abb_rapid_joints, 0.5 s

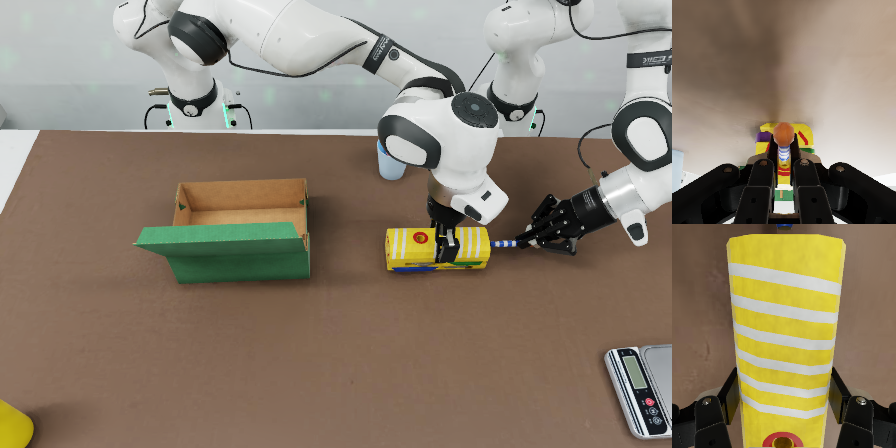R joints 27 46 32 -71 -25 112 -31, 488 160 48, 0 1 -100, 100 5 0, 69. L joints 18 3 -13 -136 -53 120 -48, 480 327 55, 3 -71 -70, 100 4 0, 11. Camera 1064 -33 896, -59 -1 -81, -1 100 0
T_ROB_R: MoveAbsJ [26.7,46.3,32.1,-71.2,-25.4,112.4,-31.4], vmax, fine, tool0;
T_ROB_R: g_MoveTo 68.9;
T_ROB_L: MoveAbsJ [17.7,3.5,-13.0,-135.9,-53.3,119.5,-47.5], vmax, fine, tool0;
T_ROB_L: g_MoveTo 10.7;

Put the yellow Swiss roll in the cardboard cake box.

T_ROB_R: MoveAbsJ [26.6,46.3,32.1,-71.2,-25.4,112.4,-31.2], vmax, fine, tool0;
T_ROB_R: g_MoveTo 28.3;
T_ROB_L: MoveAbsJ [17.1,3.7,-13.6,-135.7,-54.2,119.5,-47.7], vmax, fine, tool0;
T_ROB_L: g_MoveTo 0.5;
